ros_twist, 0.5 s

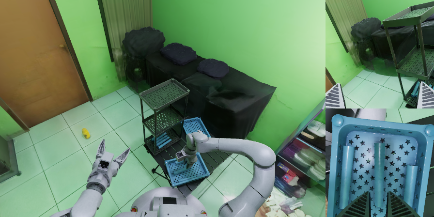R 400 -103 92, 0 1 -100, 90 43 0, 26. L 290 291 486, 94 -1 -34, -11 -96 -27, 119. Camera -125 59 1187, 70 2 -72, 5 -100 2

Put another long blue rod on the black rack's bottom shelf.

right_twist: {linear: {x: 0.001, y: 0.001, z: -0.048}, angular: {x: 0.00, y: 0.00, z: 0.00}}
right_gripper: {position: 0.028}
left_twist: {linear: {x: 0.000, y: 0.000, z: 0.000}, angular: {x: 0.00, y: 0.00, z: 0.00}}
left_gripper: {position: 0.119}
